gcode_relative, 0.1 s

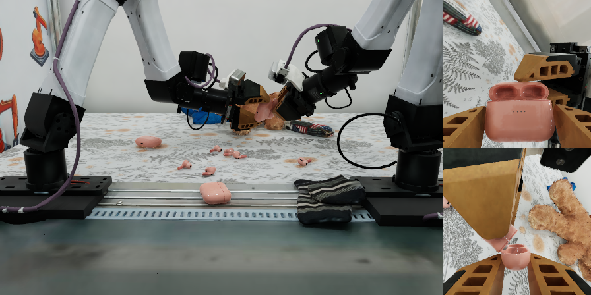R 304 -113 100, 52 69 -50, 81 -22 54, 19. L 298 -73 98, 6 -98 -19, -56 -19 80, 60. Camera -617 -5 263, 96 3 -27, 3 -100 0

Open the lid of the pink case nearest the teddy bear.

T1 G91 G1 X-1.2 Y0.0 Z-0.9 A0.5 B0.6 C-0.7 S13.1
T2 G91 G1 X-1.0 Y-0.2 Z-1.2 A-0.4 B0.1 C0.3 S50.4
